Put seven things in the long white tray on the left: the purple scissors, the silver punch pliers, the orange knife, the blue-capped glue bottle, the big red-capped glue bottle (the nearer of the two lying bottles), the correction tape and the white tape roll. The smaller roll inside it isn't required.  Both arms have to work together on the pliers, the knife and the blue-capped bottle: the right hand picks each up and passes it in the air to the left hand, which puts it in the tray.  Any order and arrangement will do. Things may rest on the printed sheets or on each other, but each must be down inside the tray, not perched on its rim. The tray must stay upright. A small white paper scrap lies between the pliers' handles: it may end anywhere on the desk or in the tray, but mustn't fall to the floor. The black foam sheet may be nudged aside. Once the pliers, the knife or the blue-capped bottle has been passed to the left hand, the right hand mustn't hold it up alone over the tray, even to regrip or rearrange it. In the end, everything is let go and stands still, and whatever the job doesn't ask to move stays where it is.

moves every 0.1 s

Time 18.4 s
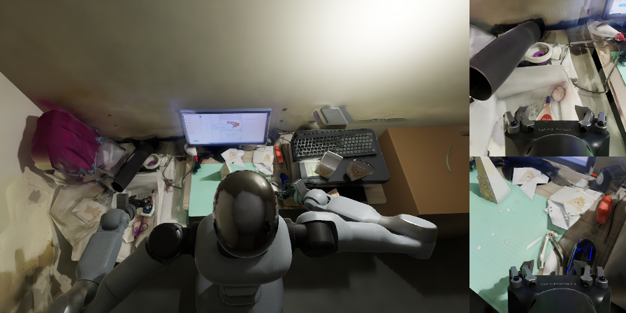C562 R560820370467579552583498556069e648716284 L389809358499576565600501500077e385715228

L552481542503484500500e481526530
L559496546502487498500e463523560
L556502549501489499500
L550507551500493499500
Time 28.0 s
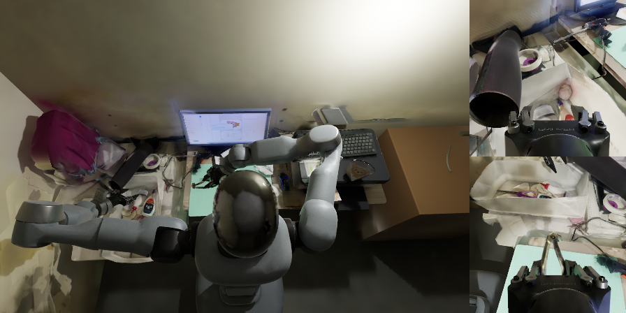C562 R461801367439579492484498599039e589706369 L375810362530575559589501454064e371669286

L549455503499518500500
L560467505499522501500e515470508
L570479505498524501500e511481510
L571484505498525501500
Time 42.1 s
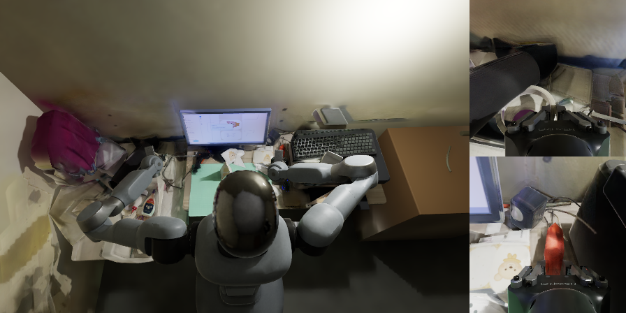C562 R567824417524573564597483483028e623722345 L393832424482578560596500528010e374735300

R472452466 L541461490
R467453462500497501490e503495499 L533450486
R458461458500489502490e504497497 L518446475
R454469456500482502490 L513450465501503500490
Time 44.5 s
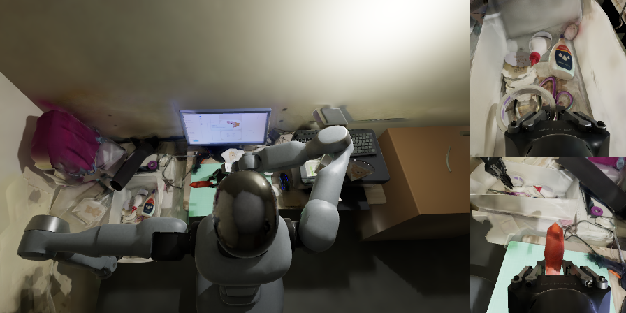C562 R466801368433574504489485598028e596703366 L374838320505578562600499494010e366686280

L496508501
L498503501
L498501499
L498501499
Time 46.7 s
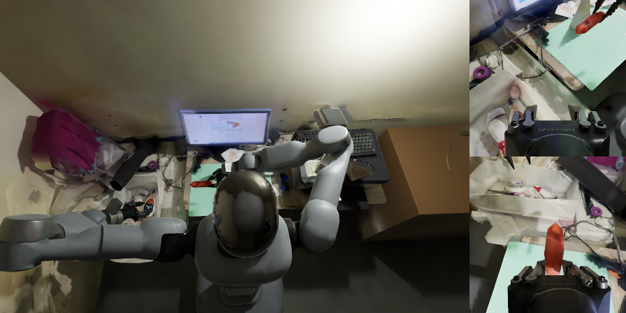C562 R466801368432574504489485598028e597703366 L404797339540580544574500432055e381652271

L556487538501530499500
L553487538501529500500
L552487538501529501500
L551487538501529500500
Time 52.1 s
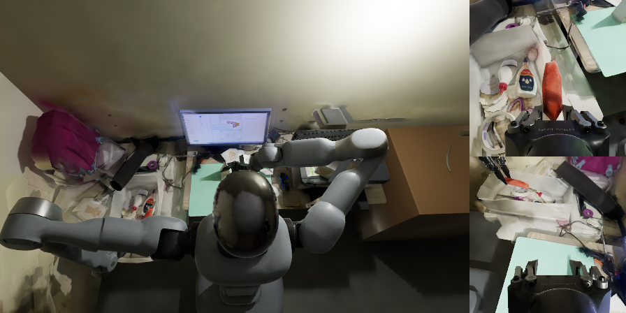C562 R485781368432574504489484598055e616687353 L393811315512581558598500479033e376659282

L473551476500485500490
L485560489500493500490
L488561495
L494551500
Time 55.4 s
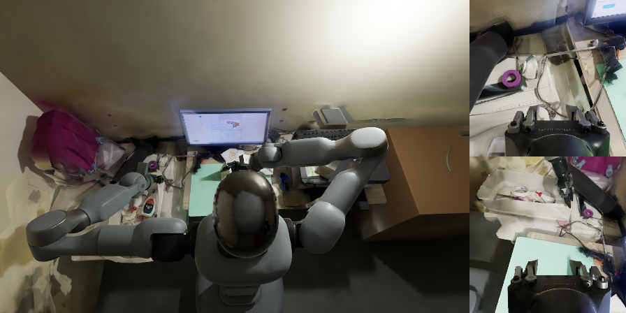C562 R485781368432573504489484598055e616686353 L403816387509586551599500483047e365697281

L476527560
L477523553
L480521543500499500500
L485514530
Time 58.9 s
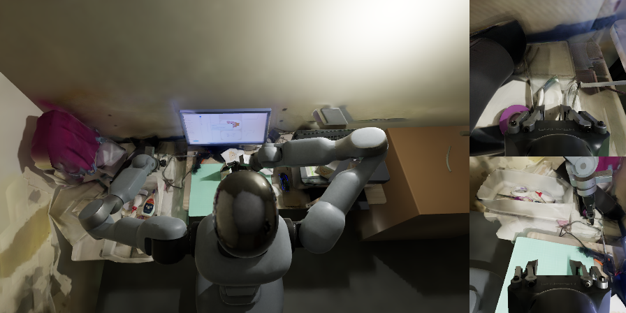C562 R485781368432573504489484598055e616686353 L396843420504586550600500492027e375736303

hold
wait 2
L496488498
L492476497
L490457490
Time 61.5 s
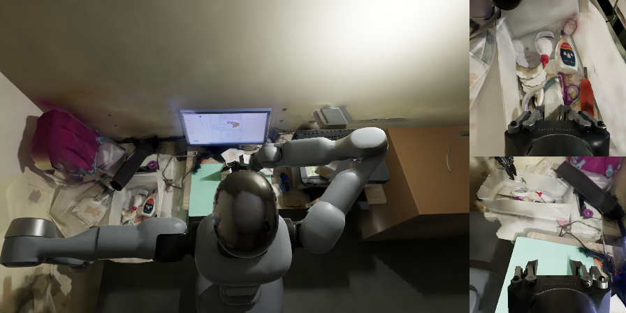C562 R485781368432573504489484598055e616686353 L365826314510587549598499482026e372668274

L493543498
L494529500
L497520500
L496509500
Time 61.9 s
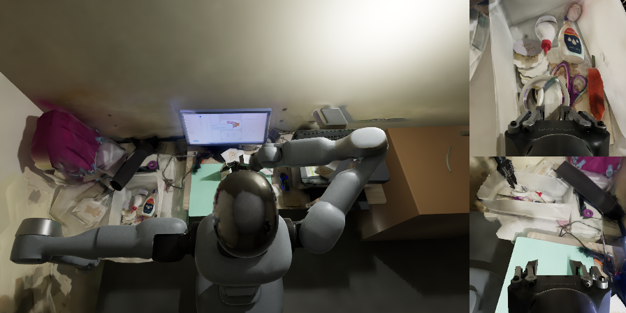C562 R485781368432573504489484598055e616686353 L364837314510587549598499482026e368678276

L498503500
hold
hold
hold
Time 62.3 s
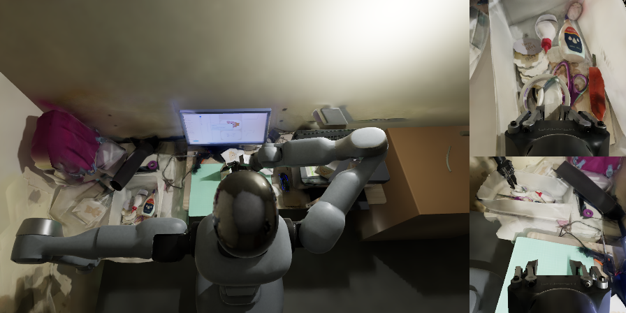C562 R485781368432573504489484598055e616686353 L364837314509587549598500482026e368679276

L499500501501500500520
L499500501501500500520
L500501500500500500516
L501500500500500499505
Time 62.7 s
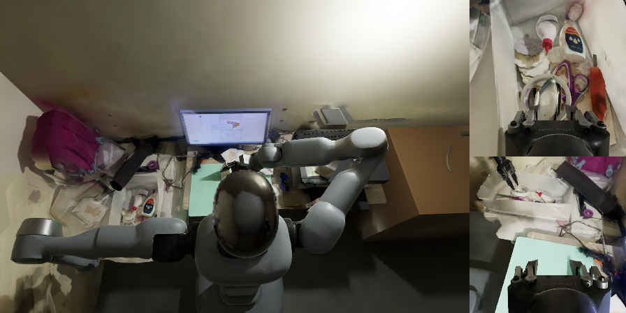C562 R485781368432573504489484598055e616686353 L363837314510587549598499482045e368679276

hold
hold
hold
L501488500
L501475500
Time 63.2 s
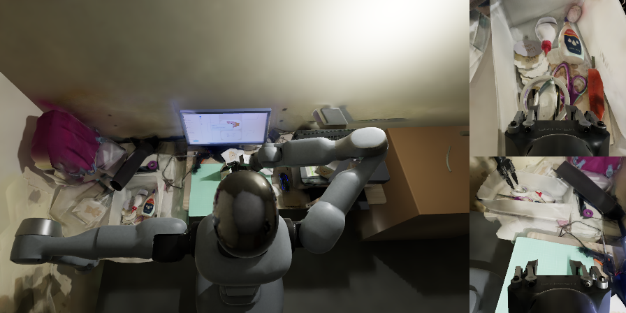C562 R485781368432573504489484598055e616686353 L363834314510587549598499482045e369676276

L502454501
L506442501
L507442502
L508450501
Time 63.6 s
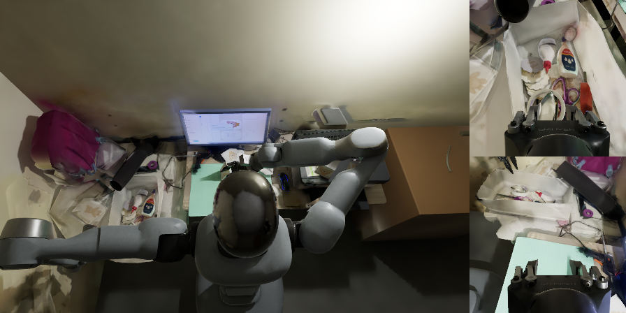C562 R485781368432573504489484598055e616686353 L364812314510586549598500482045e377658271

L507465501
L504477500
L505490500
L502496499
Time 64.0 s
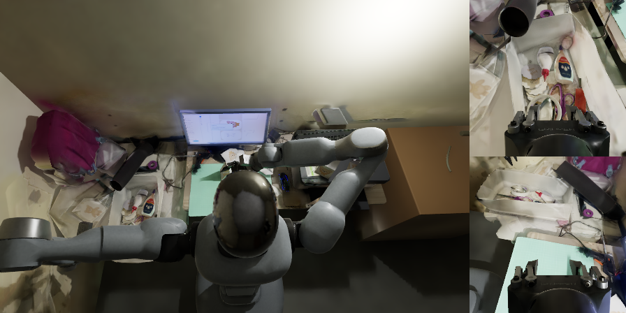C562 R485781368432573504489484598055e616686353 L365804315510586550598499482045e382650269

hold
hold
hold
hold
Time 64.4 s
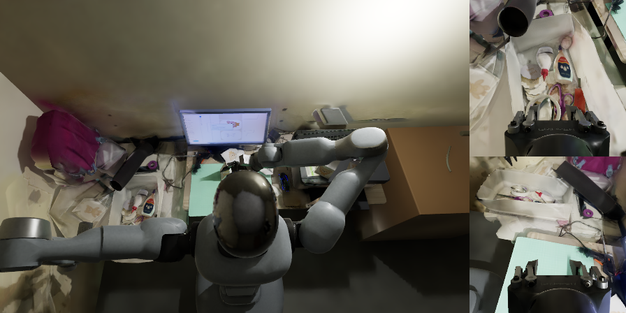C562 R485781368432573504489484598055e616686353 L365804315510586549598499482045e382650269

hold
hold
hold
hold
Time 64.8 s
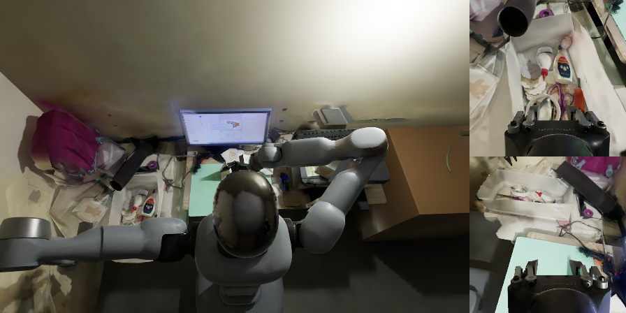C562 R485781368432573504489484598055e616686353 L366804314510586549598499482045e382650269

hold
hold
hold
hold
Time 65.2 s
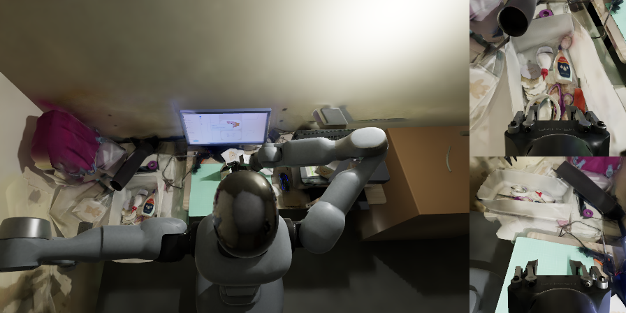C562 R485781368432573504489484598055e616686353 L366804314510586549598499482045e382650269

done
